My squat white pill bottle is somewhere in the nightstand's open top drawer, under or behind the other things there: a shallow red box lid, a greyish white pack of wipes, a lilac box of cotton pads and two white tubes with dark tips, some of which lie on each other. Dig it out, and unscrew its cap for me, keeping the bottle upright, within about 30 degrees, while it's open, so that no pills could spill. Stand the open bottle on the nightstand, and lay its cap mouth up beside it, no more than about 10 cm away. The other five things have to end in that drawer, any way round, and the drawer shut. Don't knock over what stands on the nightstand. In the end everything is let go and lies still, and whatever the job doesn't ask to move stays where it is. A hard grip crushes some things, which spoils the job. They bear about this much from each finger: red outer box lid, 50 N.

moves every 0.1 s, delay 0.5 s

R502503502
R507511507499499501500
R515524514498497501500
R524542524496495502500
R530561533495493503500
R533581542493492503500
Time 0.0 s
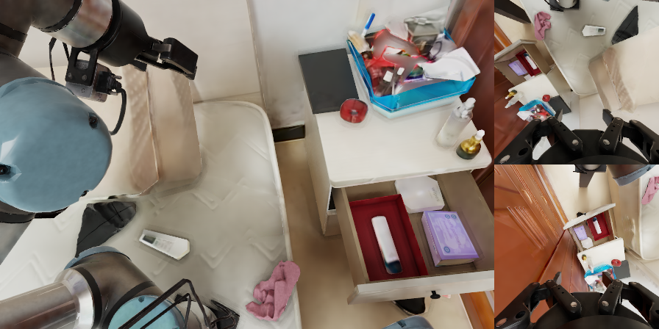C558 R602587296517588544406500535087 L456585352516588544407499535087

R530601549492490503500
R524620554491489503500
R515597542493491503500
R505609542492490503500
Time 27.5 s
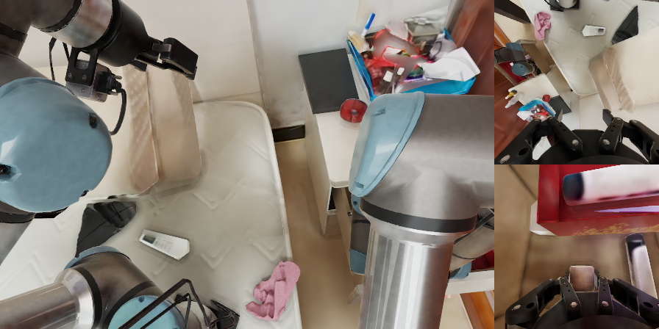C558 R558737333522597514510512401051 L456585352516588544407499535087

R501469490501501503490
R502458487501502504490
R501446485503504509490
R501439484504505513490
R498437486505507519490
R496438488507509523490
R495441492507510526490
R494444494508511528490
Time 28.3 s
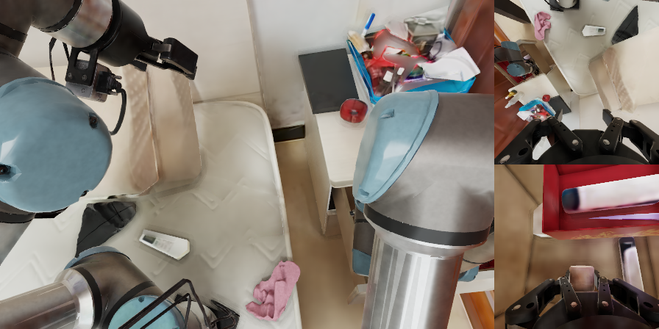C558 R558729331520597514508513401051 L456585352516588544407499535087

R493447498508511529490
R493449500509512529490
R492451503509512529490
R492452505509512529490
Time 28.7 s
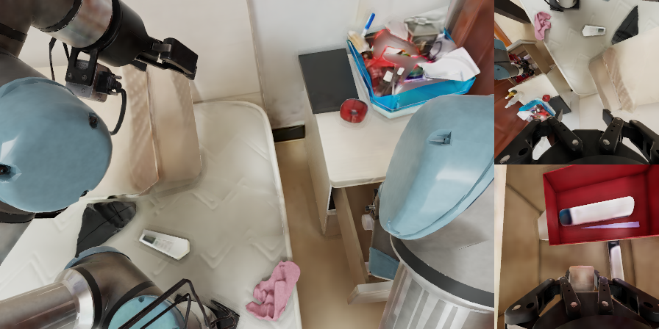C558 R557712327502598519498519402051 L456585352516588544407499535087

R492453508509512529490
R492454509509512530490
R492455511509512530490
R492456512508512530490
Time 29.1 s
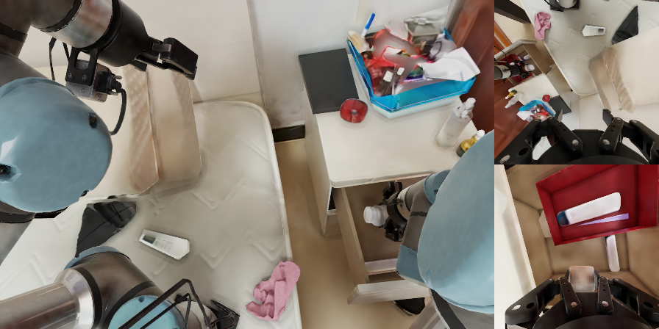C558 R556701327483595526485523404051 L456585352516588544407499535087

R493458515508512530490
R493461517508512529490
R493466521509512529490
R493469525509512529490
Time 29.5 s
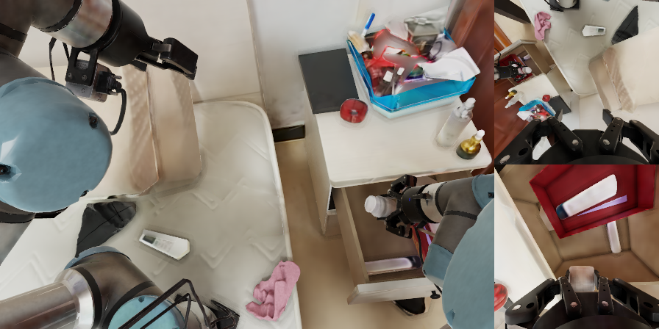C558 R554690329464586535470525408051 L456585352516588544407499535087

R494476526508511527490
R494483526507510525490
R495488526506509522490
R497492521505507517490
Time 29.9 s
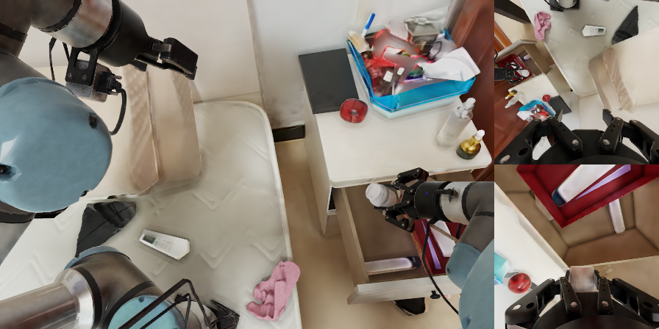C558 R551680333447571547453522414051 L456585352516588544407499535087

R497495521504506515490
R497497521504506515490
R497498522504506515490
R496498521504505514490
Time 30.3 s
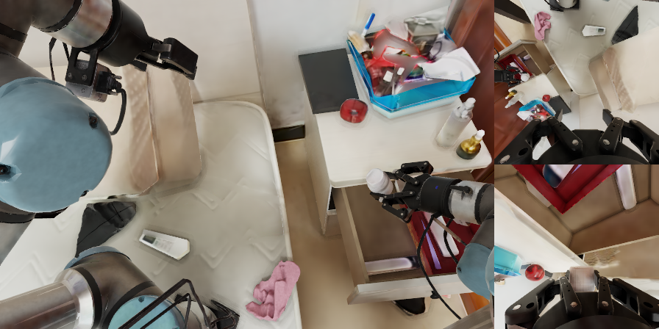C558 R550675338439556555443517419051 L456585352516588544407499535087

R496499522504505514490
R496500522504505514490
R496501521504505513490
R496502520504505513490
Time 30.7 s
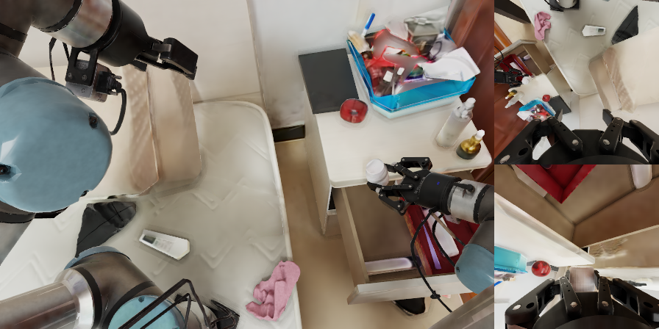C558 R549674344435545561436511424051 L456585352516588544407499535087

R496502518503504512490
R496505515503504509490
R497507512502503507490
R497508510501502505490
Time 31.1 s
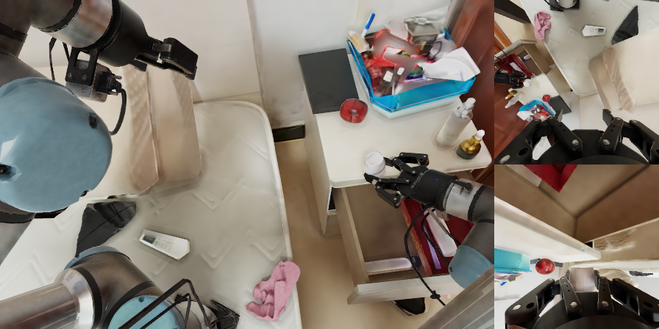C558 R548674349433536565433507427051 L456585352516588544407499535087

R498509509501501504490
R498509508501501504490
R498508507501501503490
R498508506501501503490
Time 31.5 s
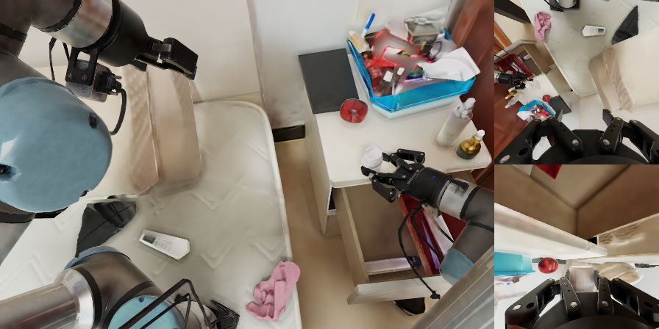C558 R547674353433528569429503429051 L456585352516588544407499535087

R498507505
R499507504
R499506504
R499506503
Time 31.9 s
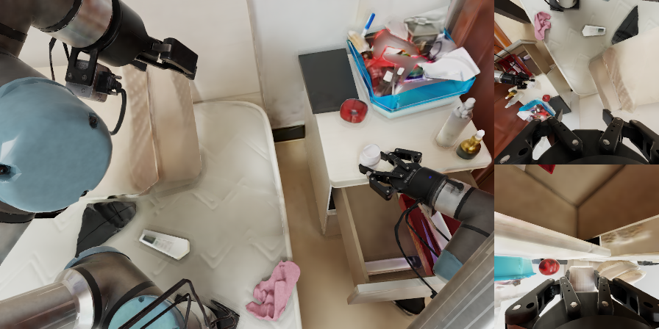C558 R547676355433525570428501430051 L456585352516588544407499535087

R499506503
R499505502
R500505502
R500505502
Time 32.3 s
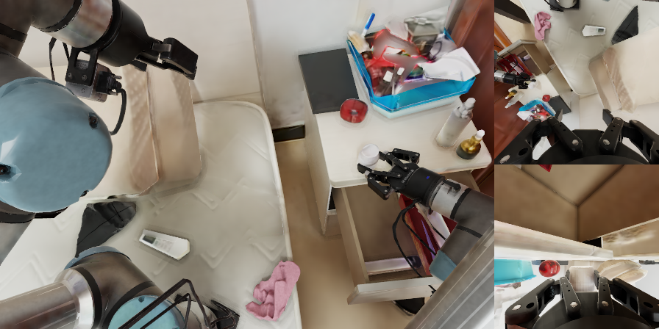C558 R547678356433524570428501431051 L456585352516588544407499535087

R500505502
R500505502
R499505502
R499505502
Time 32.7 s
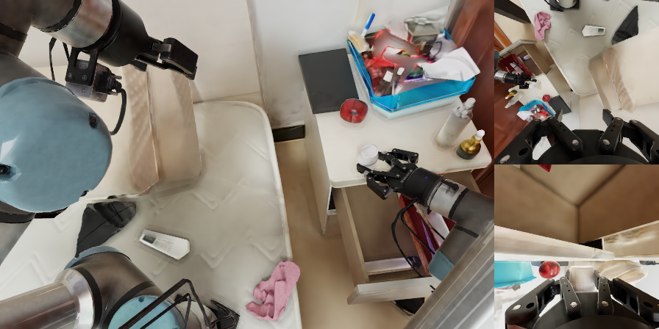C558 R547679357433524570428501431051 L456585352516588544407499535087

R499505502
R500505502500500501490
R500505502
R500504501
